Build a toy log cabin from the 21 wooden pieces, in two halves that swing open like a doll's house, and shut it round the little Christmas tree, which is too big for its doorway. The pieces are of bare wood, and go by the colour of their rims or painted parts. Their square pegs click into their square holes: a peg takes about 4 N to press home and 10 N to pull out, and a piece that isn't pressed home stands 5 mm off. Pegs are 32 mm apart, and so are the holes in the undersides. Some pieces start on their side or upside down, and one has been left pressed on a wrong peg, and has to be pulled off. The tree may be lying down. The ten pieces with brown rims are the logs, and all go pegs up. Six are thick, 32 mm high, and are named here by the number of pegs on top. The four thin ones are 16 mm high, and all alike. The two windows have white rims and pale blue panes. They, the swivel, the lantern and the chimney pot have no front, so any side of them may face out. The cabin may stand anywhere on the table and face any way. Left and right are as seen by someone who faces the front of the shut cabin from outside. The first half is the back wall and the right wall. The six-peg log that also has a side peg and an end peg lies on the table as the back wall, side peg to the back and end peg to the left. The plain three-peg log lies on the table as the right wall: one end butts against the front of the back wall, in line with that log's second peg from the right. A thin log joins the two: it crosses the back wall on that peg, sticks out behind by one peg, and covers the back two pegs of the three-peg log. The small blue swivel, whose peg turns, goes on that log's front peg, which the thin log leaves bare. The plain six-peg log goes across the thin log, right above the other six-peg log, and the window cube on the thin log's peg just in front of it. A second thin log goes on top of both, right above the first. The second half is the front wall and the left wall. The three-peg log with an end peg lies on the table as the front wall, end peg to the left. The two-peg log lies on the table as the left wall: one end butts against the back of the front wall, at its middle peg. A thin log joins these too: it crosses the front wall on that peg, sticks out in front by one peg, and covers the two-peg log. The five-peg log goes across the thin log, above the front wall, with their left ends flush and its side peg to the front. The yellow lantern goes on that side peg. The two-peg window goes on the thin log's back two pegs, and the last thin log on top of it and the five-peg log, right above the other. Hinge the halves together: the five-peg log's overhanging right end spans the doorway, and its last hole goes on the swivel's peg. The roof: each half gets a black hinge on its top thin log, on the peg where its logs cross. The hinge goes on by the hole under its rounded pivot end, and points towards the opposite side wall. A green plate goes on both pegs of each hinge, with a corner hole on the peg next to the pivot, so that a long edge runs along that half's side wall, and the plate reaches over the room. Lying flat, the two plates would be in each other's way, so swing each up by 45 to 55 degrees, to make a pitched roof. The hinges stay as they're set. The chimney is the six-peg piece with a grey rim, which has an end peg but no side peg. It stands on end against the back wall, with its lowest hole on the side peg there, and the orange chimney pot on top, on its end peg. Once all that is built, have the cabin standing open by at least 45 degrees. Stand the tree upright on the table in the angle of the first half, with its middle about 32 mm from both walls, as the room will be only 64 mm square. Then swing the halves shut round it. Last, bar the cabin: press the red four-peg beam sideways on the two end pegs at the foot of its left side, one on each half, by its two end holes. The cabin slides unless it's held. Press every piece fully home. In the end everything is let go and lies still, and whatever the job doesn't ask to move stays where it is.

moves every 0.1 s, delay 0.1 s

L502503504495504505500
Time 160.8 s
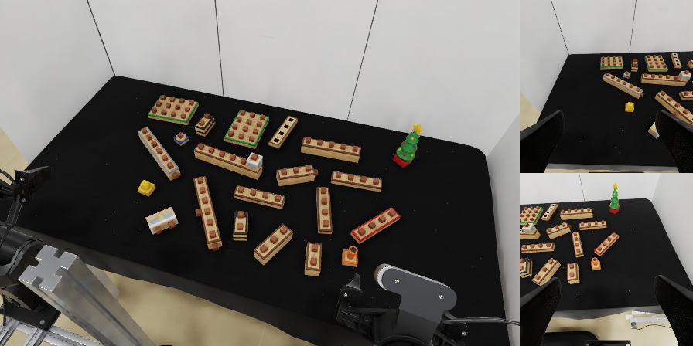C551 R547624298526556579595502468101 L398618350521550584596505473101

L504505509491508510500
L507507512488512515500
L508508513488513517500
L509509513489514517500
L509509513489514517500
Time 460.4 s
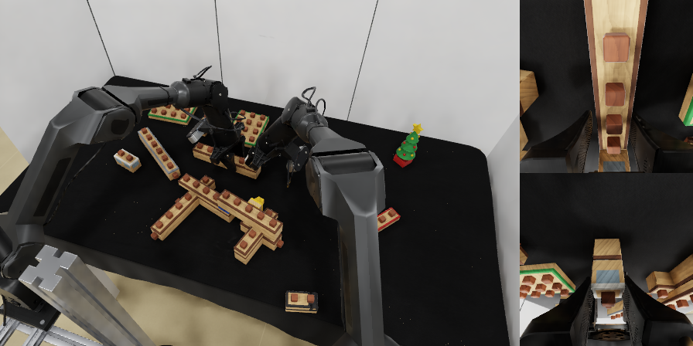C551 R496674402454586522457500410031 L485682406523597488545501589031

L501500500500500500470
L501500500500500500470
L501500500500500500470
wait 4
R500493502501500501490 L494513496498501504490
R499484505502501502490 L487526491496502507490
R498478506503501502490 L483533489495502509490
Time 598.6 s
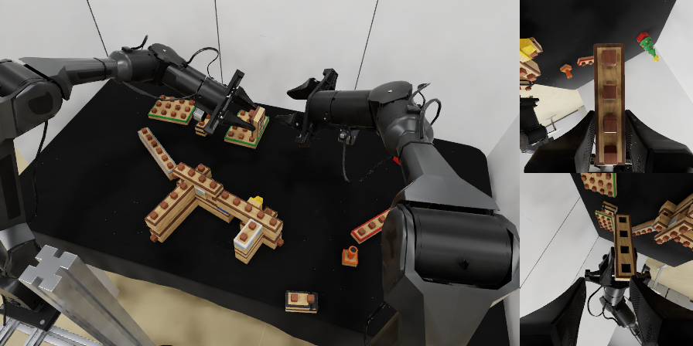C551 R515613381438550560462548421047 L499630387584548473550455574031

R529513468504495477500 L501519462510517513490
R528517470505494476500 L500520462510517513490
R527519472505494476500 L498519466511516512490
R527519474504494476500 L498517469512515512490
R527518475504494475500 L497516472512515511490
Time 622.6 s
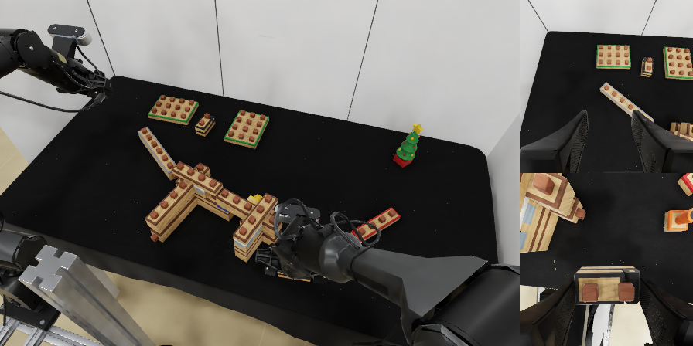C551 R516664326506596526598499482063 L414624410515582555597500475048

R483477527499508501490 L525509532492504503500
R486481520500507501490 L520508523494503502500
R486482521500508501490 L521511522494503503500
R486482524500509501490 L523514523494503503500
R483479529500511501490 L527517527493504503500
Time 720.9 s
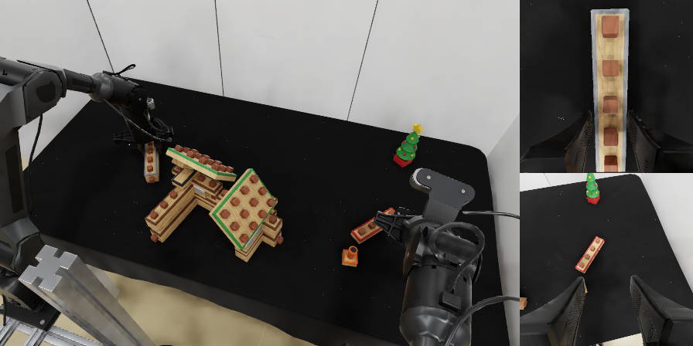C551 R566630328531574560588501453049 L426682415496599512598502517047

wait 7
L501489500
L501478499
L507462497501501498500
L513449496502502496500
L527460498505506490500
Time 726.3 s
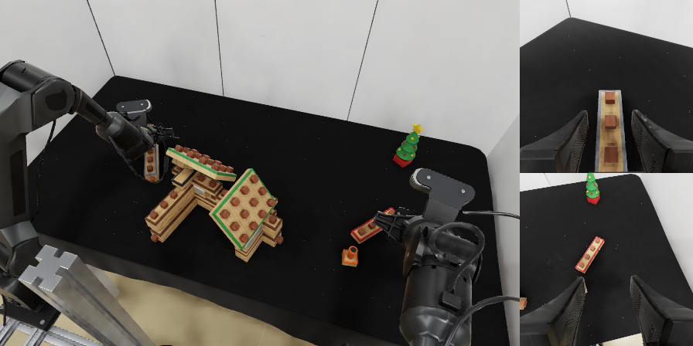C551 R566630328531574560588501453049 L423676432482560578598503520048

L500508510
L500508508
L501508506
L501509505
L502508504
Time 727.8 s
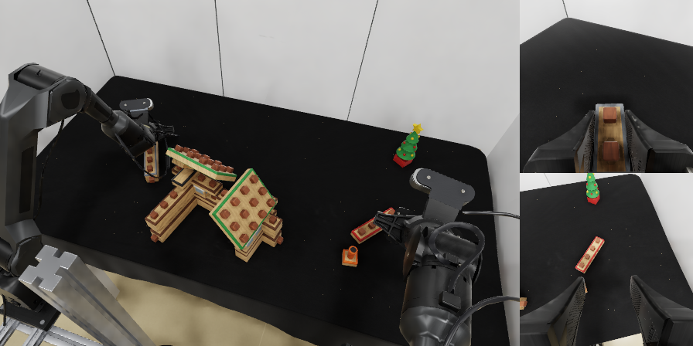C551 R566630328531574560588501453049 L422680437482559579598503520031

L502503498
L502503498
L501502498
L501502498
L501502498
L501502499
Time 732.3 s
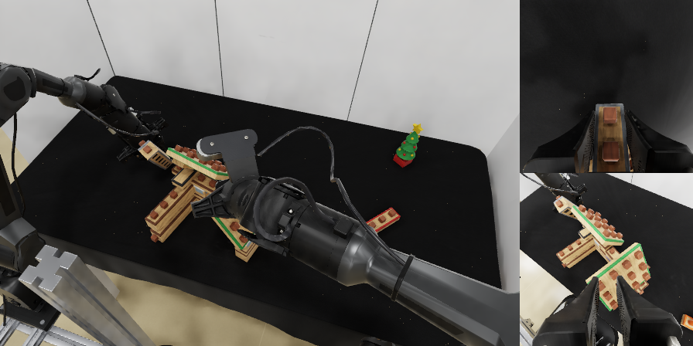C551 R485618337471571564592503539018 L436676404535593506572469561031

R461512503498483499493 L498501486488493496490
R463511502499484499500 L498502487489493497490
R462512501499483500495 L500502485487493496490
R460514500500483501500 L501502484487493496490
R460514500500483502500 L501501484487493496490
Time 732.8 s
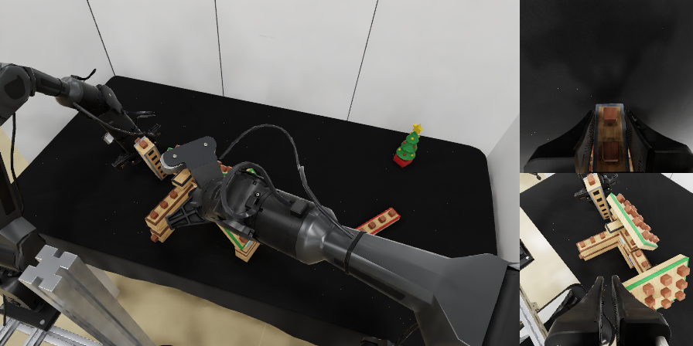C551 R471626336460575553581502558005 L435677396539592490568479570031

R459515500501484504495 L502500485487492495490
R458516499502484505495 L503500485487492495490
R457517499502484506500 L503500485487492495490
R469511499502488504500 L503500491492494497490
R471514501504490505500 L505501490491494497490
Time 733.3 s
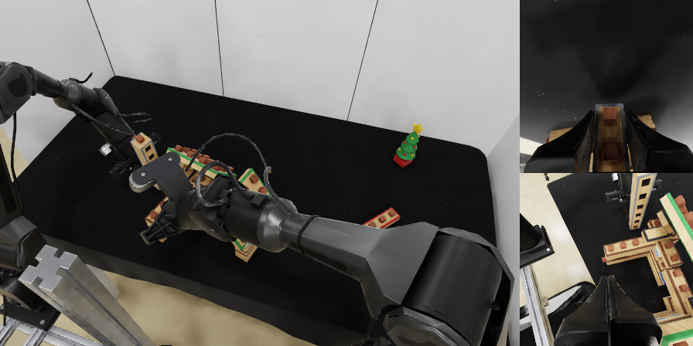C551 R457635335447574542567506574000 L435677388544586475562490578031

R469517503506491505500 L507502487489493496490
R465523504507490506500 L508503483487493495490
R470530506509492503500 L511509485491494496490
R476534511511495502500 L514515489495495498490
R483529511511498501500 L514516494499496499490
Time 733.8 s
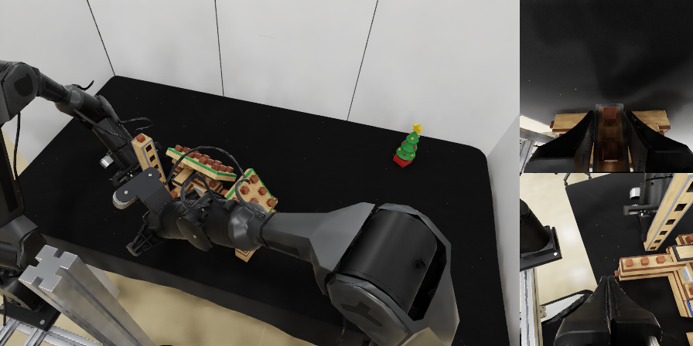C551 R446645338439567542558503581000 L438679381549579465557501582031

R492529514513501497500 L510512500501497500490
R501531518515504494500 L506507504503498500490
R506530519514506492500 L503504505503498500490
R513531518513506490500 L503503506504498500490
R517531518513507487500 L502503506503498500490
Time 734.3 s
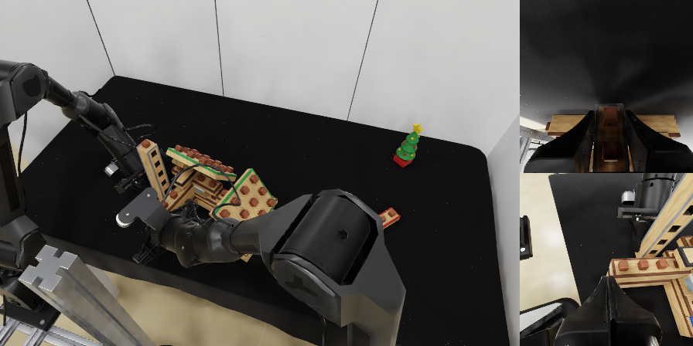C551 R446659344445564554560485578000 L440681379550579464557501582031

R516524514511506489500 L502503506503498501490
R521524513511506487500 L502502504503498501490
R525525512511506485500 L501502503
R520520509508505487500
R519519512507504487500
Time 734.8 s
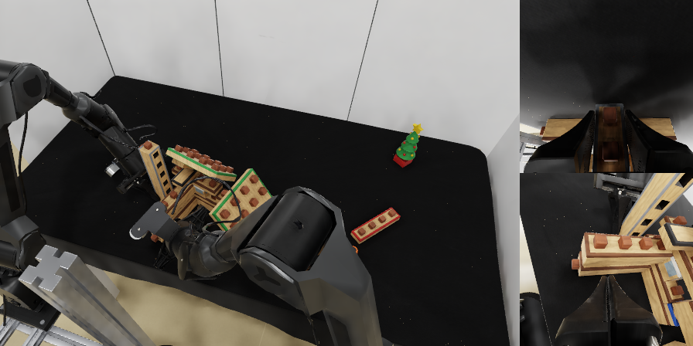C551 R454670350462564567561463570000 L440682380550580467555500583031

R518518514506503487500
R517517515506503487500
R512511513505503490500
R505506515504502495500
R500504516503501497500
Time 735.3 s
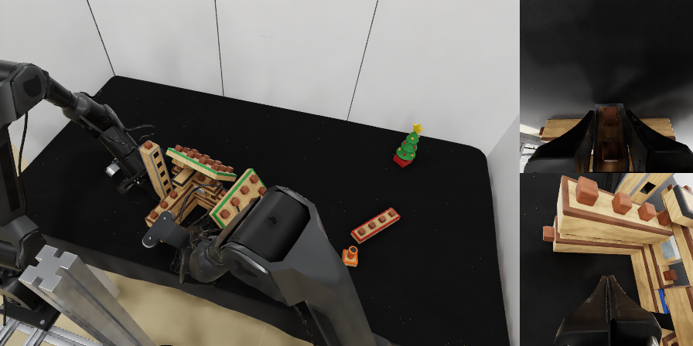C551 R460677353474565571556450566000 L440682380550580467555500583031

R498503516
R497502514502499498500
R497502512
R496502511
R495502510501498499500
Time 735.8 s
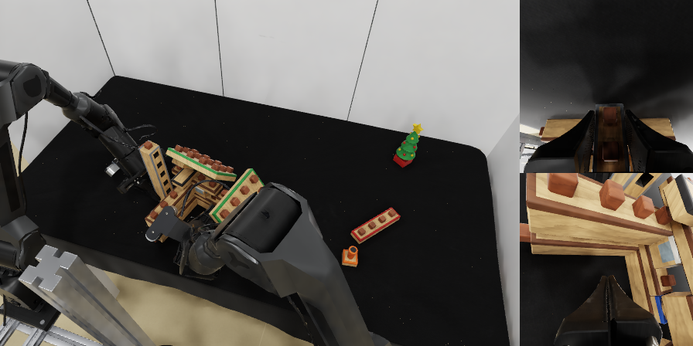C551 R461679358477565572556448565000 L440682380550580467555500583031

R495503509
R495502506
R496501503
R495500502
R495499501
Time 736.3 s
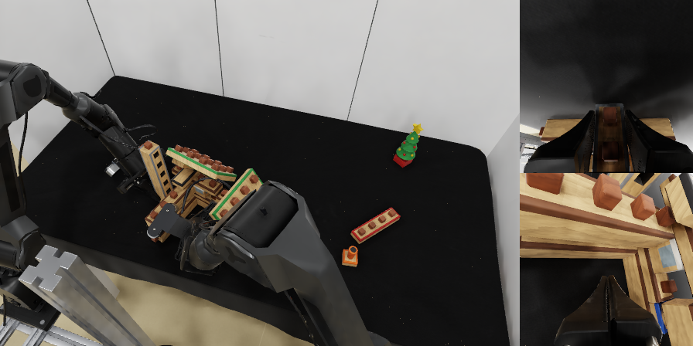C551 R461680360477565573555447565000 L440682380550580467555500583031

R495499501
R496500501
R497500501
R498500500
hold
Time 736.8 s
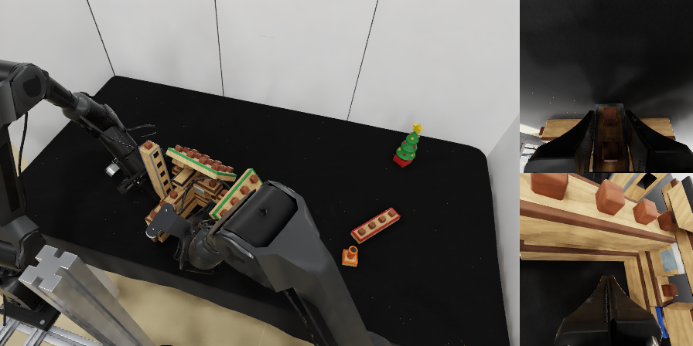C551 R460680361476565572554447565000 L440682380550580467555500583031

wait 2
R497502504500500499500
R495504507
R495505508
R497505507
R498505506
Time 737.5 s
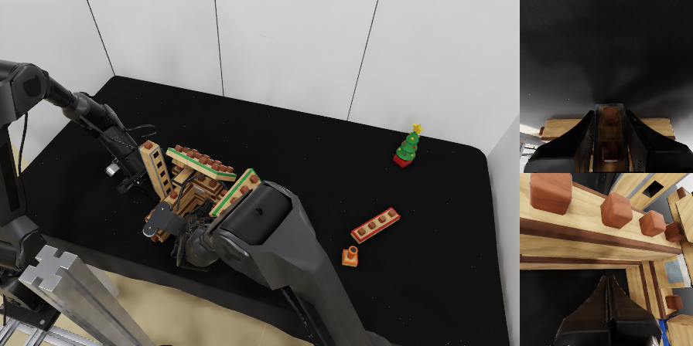C551 R457681363475564572552446566000 L440682380550580467555500583031

R498504506
R498505506
R498504506
R499503504
R501501502
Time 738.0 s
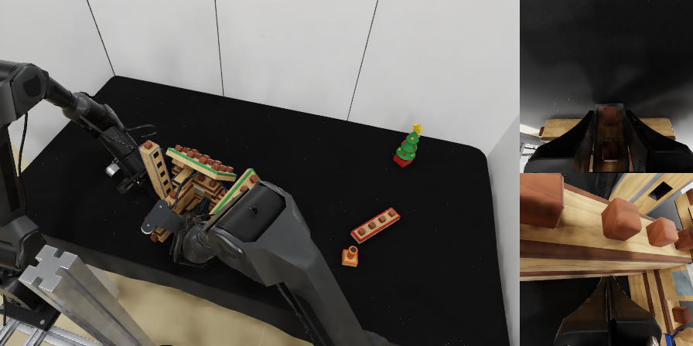C551 R456683365476565572553446566000 L440682380550580467555500583031

hold
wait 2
L503500498500501500490
L505500496501502501490
L505500496
L505500497
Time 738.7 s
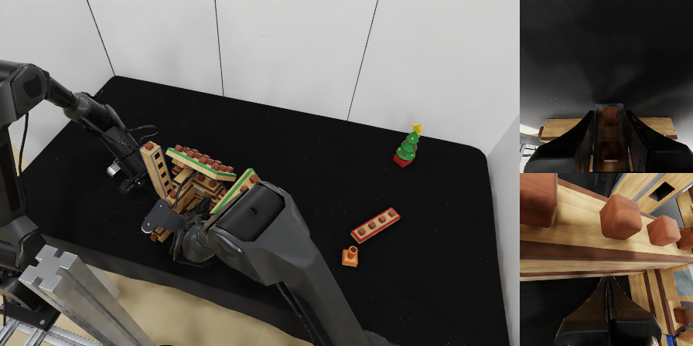C551 R456683365476565572553447566000 L441682380549581467557499582031

L504501498
L503501499
L502502499
L502502499
L502501499
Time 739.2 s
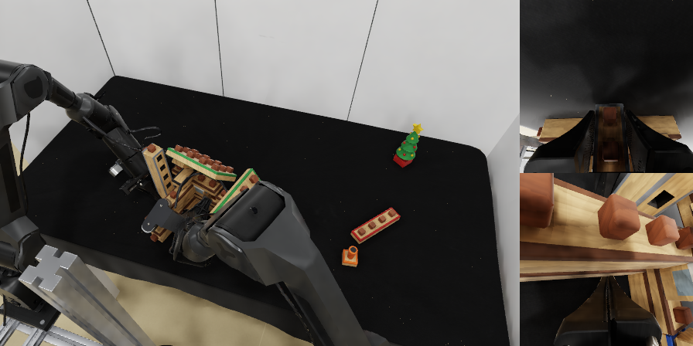C551 R456683365476565572553447566000 L442682379549581467558498582031

L502501499
hold
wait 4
L498501499498499501490
L496501498
L497501498
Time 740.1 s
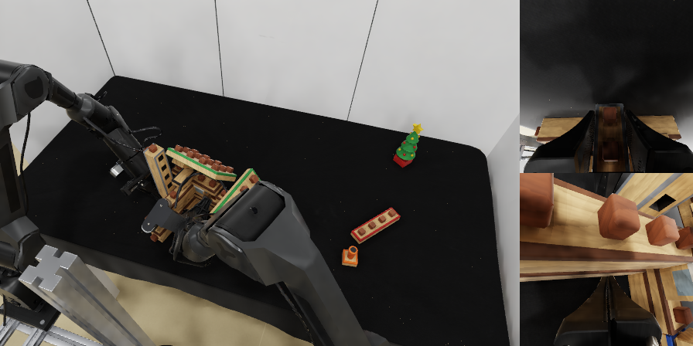C551 R456683365476565572553447566000 L443682379549581467556499583031

L497502499
L497501499
L498501499
L498501499
L497501500
L498501500
L498501499
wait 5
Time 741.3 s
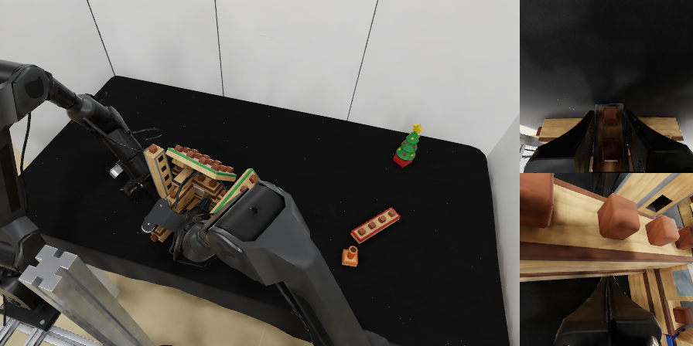C551 R456683365476565572553447566000 L442683379548581467557500582031

hold
L501499500
L502499501500499499490
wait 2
L502499500
L503499500
L503500500
L503500499
L502500499
L502500499
L502500500
L502500500
L502500499
L502500499
hold
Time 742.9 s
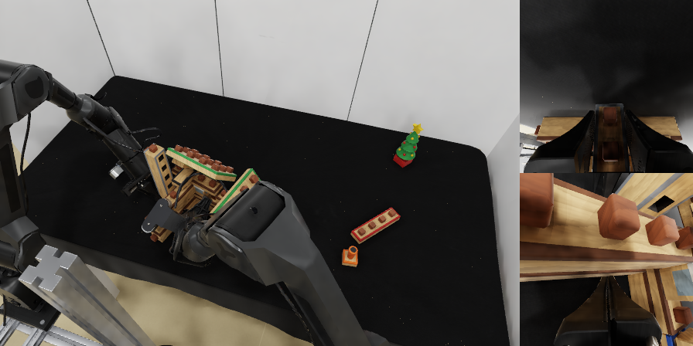C551 R456683365476565572553447566000 L443683378549580467556500583031

hold
hold
hold
hold
hold
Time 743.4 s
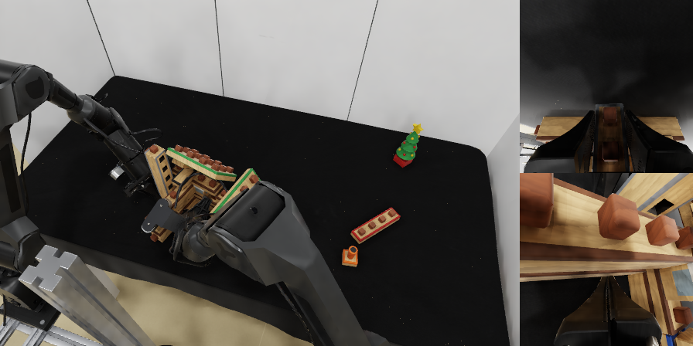C551 R456683365476565572553447566000 L443683378549580467556500583031

hold
L501500500500501500490
L502500499
R496497500502499500500 L506498494498502499490
R492494501503498501500 L510496490497502498490
R487489502504496501500 L514494484494503496490
R482484504506495502500 L519491478492503495490
R478480505507494502500 L520489475491504494490
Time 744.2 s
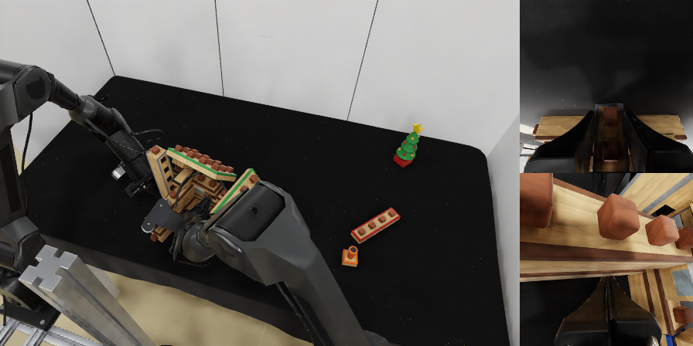C551 R456683365476565572553447566000 L445683377549580466557500582031

R474476505508493503500 L521487472489504493490
R474476505508493503500 L519487473489504494490
R475477505508493503500 L519487473489504494490
R475477505508493503500 L519487473489504494490
R475477505508493504500 L519487473489504494490
R481483504506495503500 L514490479492503495490
R486487503504497502500 L511493484494502496490
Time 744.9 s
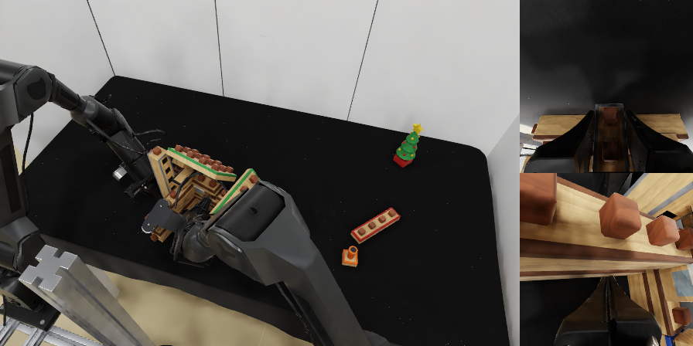C551 R456683365476564573553446566000 L445683377549580466557500582031

R490490502503498502500 L509495487495502497490
R491492502502498501500 L508495489495502498490
R493494501 L506496491496501498490
R495495501501499501500 L504497493497501499490
R496497501 L503498495
R498498501500500501500 L501499497499501500490
R499499501 L499500499
R501501500499501500500 L498501501500500500490
L498500501
L498500501
hold
R498500500
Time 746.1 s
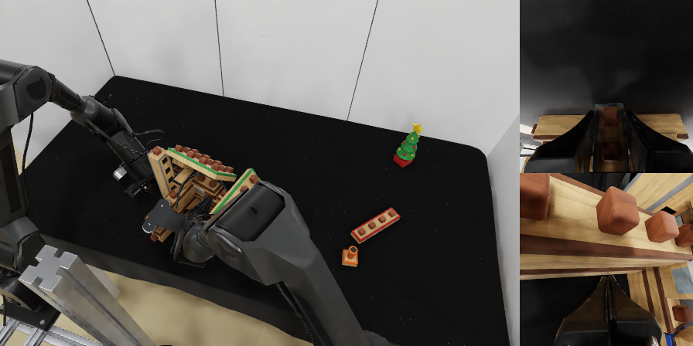C551 R457683365477565573554446565000 L445683377549580466557500582031

R498500500 L498500501
hold
hold
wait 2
L499500500500500500514
L500500500500500500514
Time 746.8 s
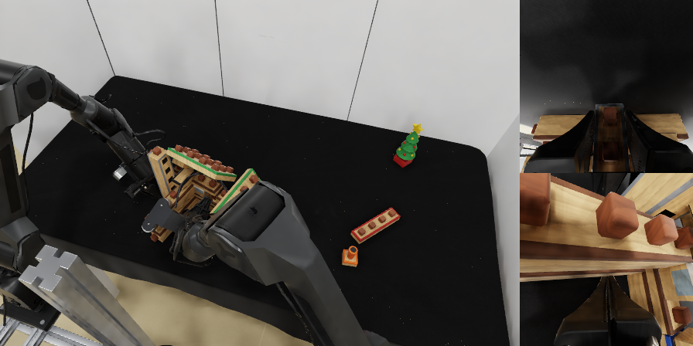C551 R456683365476565572554446565000 L445683377549580466557500582032

L500500500500500500511
hold
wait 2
R505502490 L496491505
R510505481 L491482509
R513498472502500499500 L484472512502502500500
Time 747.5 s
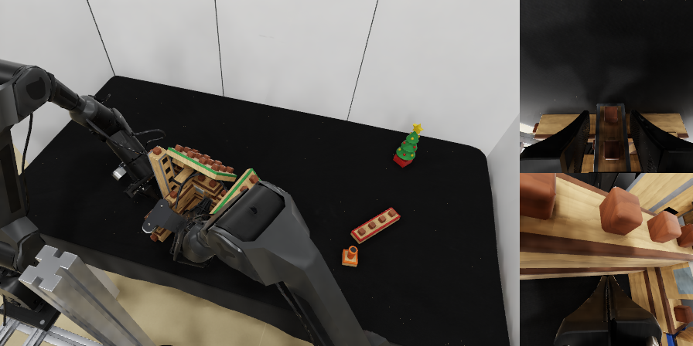C551 R458685363477566571553447566000 L444681378550580467556500583043

R511487468504500499500 L479466513505503500500
R508481469505500499500 L478467511506504501500
R500472477505501499500 L479472508508505502500
R494464484504501498500 L480477506511507502500
R489459488504500496500 L481479505513508503500
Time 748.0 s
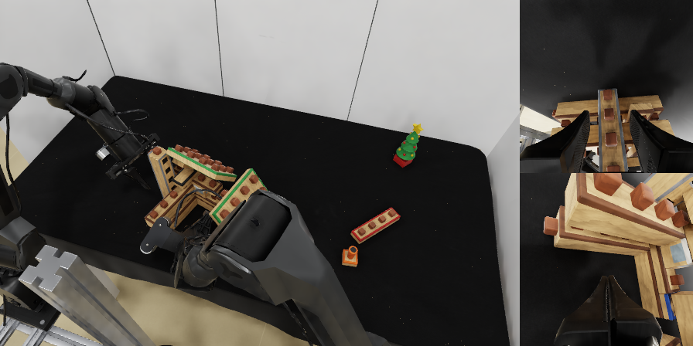C551 R458677352477564574551443565000 L436669383547584472560492579043

R492470493503500497500 L487486503509506502500
R488471491501498501500 L488489500509506502500
R484469489500496505500 L487490498510507503500
R478464486499494507500 L485489499512508503500
R481472488499495506500 L488492501510506503500
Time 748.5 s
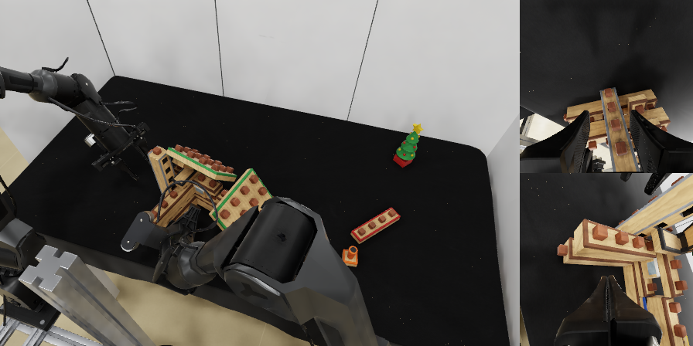C551 R452665348473562574550443566000 L431662384543588480568483571043

R481472487498494508500 L487493502511506503500
R480470486498493511500 L486491503513507504500
R478468485498493513500 L485491503514508504500
R477464483497492516500 L484489504516509505500
R477462481496490518500 L483489504518510506500
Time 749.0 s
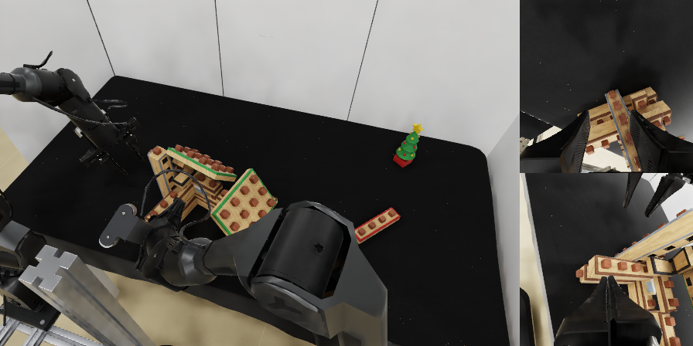C551 R443652342457559568551454572000 L426657384538592491576474559043

R482469485496492515500 L486491504515508505500
R486471481494491514514 L485490504516508506500
R488471477492490515505 L483488504518509506500
R492478481494492511500 L486491504514507505500
R498481477491491510500 L485490504515508506506
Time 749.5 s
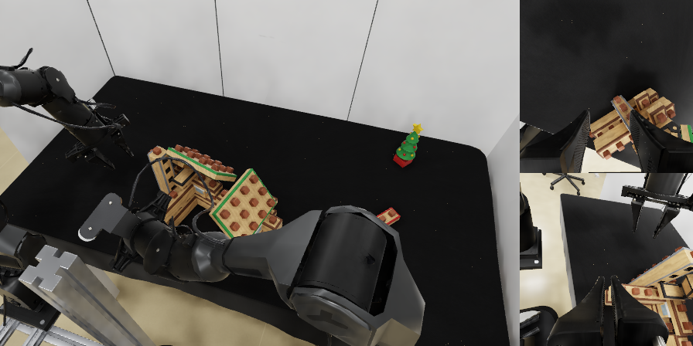C551 R437639335438553558550470581001 L421653384532594505584469545043

R502481472488490510508 L484488504518509507506
R510484466484490509513 L481485503521511509500
R517488464482491506510 L480483504522512510500
R529498468482494500510 L480483504521512510500
R532504473483496497507 L481483504521512511500
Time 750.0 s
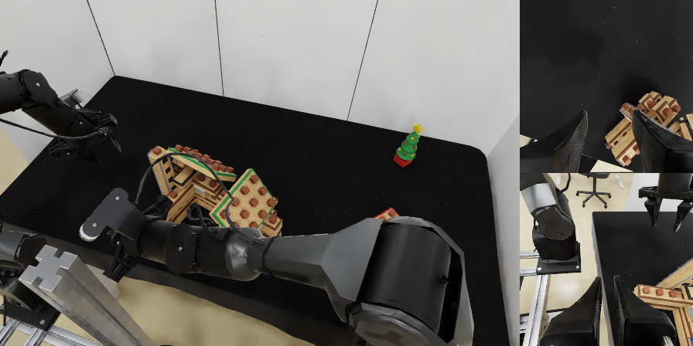C551 R442632322426557537541495591017 L414646384525593526593469522049

R527507482488500494500 L487488504515508508500
R517506490493501495500 L492494504509504505500
R525508495494505493507 L492493503509504505500
R536510496493507491507 L489490503513506507500
R540511497491509491500 L488488503514507508500
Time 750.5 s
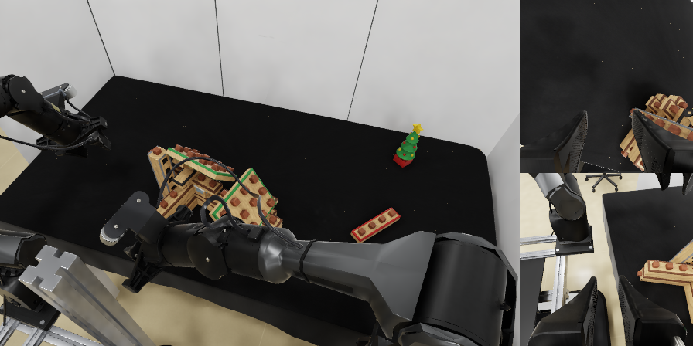C551 R451634318431566532543502590025 L411643383521591535596474511049

R543512501493511490507 L487487503515507509500
R544511504494513490507 L487486503515507509500
R543511505496513491500 L487487503515507509500
R544509508497515491507 L487486503515507509500
R546509510498516492507 L488486502515507510500
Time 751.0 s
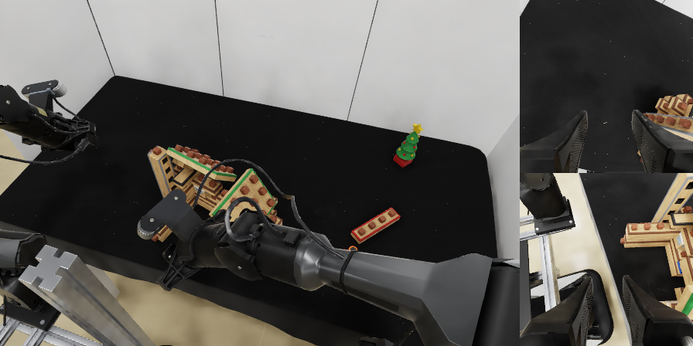C551 R469637321448577537559501580036 L406638383515585551599485496049

R542507511499516493500 L489486502514506510500
R543507511500516494507 L489486502515506510500
R544506512500517494507 L488485501515507511500
R540505512500516495500 L490486501514507510500
R541505512501517496507 L493490503510504507500
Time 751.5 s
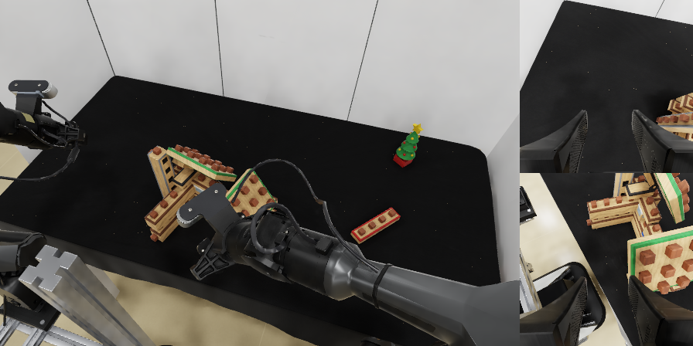C551 R485638326463580548576496565046 L402633381510577563599499485049

R543505511501518497506 L496493504507502504500
R540505510501516497500 L498496504504500502500
R541506509501516498500 L499496504503500501500
R543508509501517499500 L499496504503500500500
R539509507500516499500 L499496504503500500500
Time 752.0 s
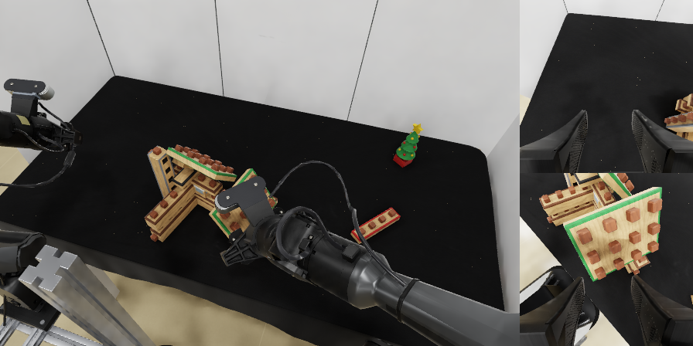C551 R499639331476580555588494547051 L401633382509576564599502485049

R538513508499516504500 L500497503
R538517510499516509500 L500498502
R525514507500511508500
R517509512504509511500
R518505520508510514500
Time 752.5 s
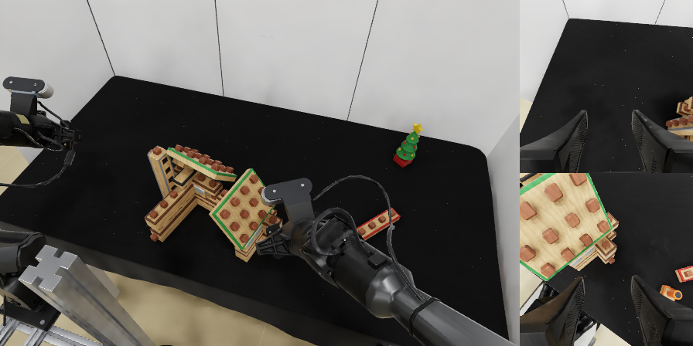C551 R514645335482578560596503526051 L401632382508575566599503484049

R527505525511512512500
R532506525512514508500
R528505519510512504500
R531509514508513501500
R536512511507514499500
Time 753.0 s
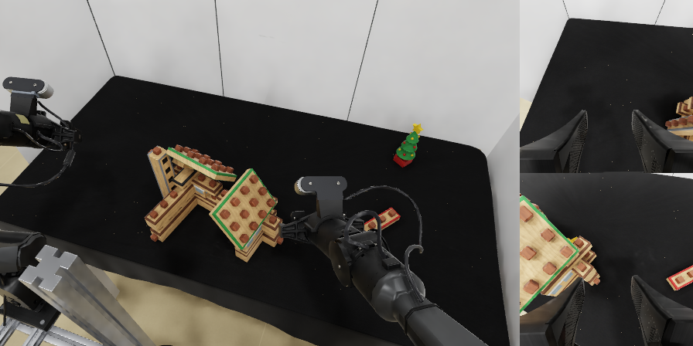C551 R524645343485568572599511511051 L401632382509575566599502484049

R537513508506514498500
R536517503504513496500
R536521498503513495500
R538526494502514495500
R527519495501510496500
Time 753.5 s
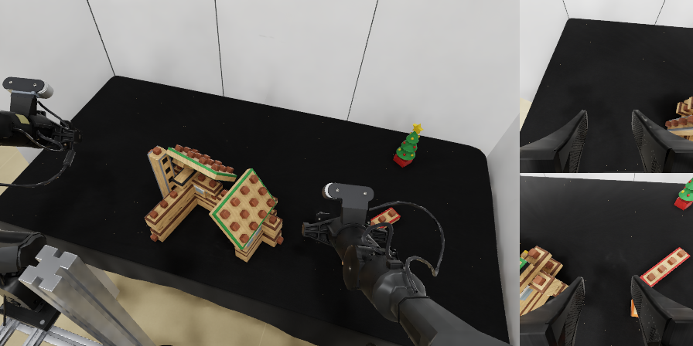C551 R540654344503565576599506491051 L401632382509575566599502485049

R519522490499507498500
R515526486498505499500
R514530483497505500500
R510527484498503500500
R507522488498502499500
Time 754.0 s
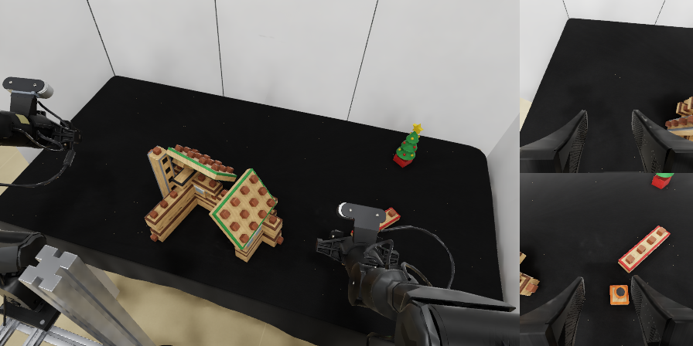C551 R546664340509568573599504484051 L401632382509575566599502485049

R505519492
R504515494499500499500
R503513495
R502511495499499499500
R501510494
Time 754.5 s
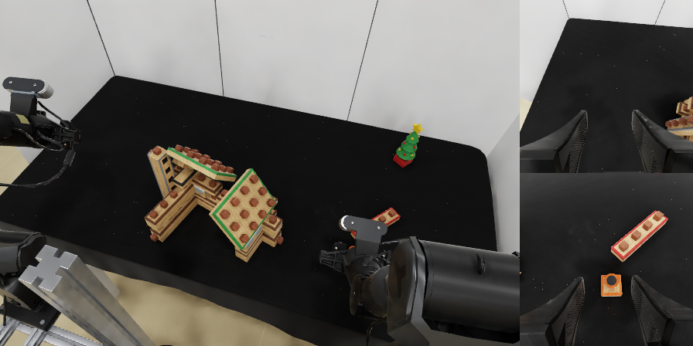C551 R548670338511570571598502483051 L401632382509575566599502485049

R501509494499499500500
R501509494499499500500
R500508495
R499506495
R499503496
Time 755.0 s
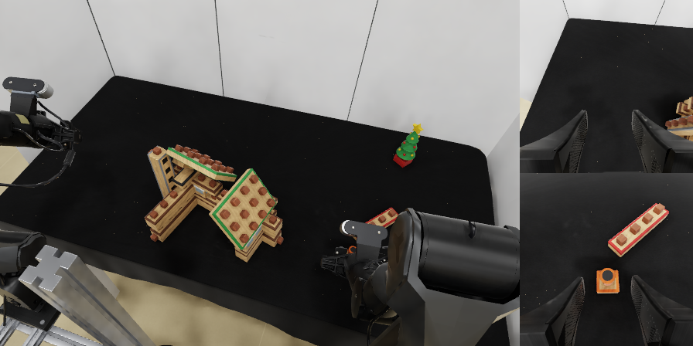C551 R549673337511570570599501483051 L401632382509575566599502485049

R499502496
R498502496
R498502496
R498502496
R498501497
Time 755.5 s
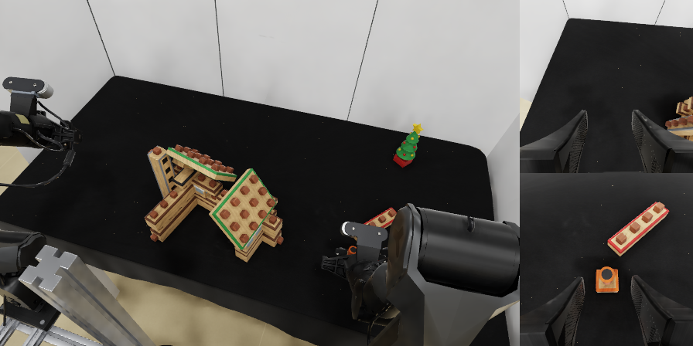C551 R549673336511570570599501484051 L401632382509575566599502485049

R499501498
hold
hold
hold
hold
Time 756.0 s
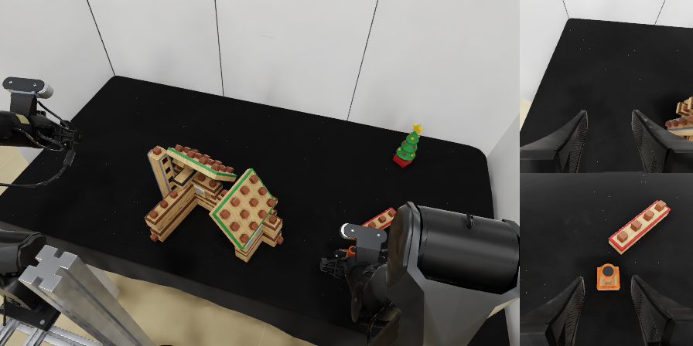C551 R549673336510570570599501484051 L401632382509575566599502485049

R502507504499501499500
R503513507
R504514510
R504509512502501499500
R504506513503501498500
R504505511503501498500
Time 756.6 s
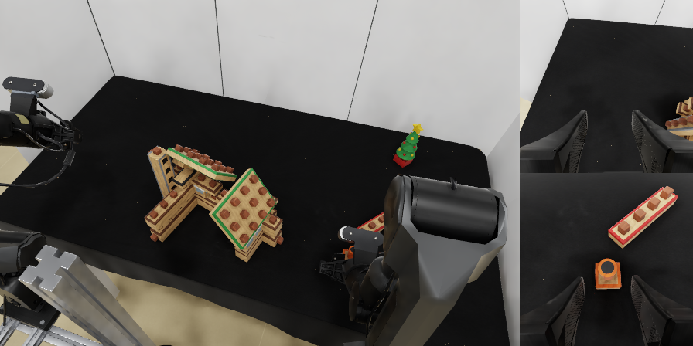C551 R549679337511572568598502483051 L401632382509575566599502485049

R503505510503501498500
R503505510
R503504510
R503503509
R503503509
